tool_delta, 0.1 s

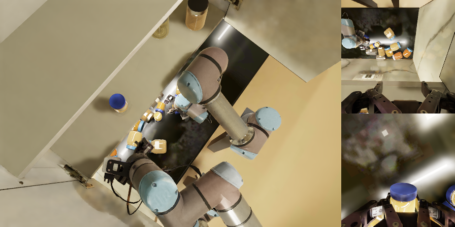R 51 1398 388, -6 99 13, -92 0 -40, 53. L -141 752 47, -40 86 32, -61 1 -79, 88. Camera 1420, 0 97 25, 100 0 0

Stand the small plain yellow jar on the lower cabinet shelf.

R500502496500500500460 L500500500
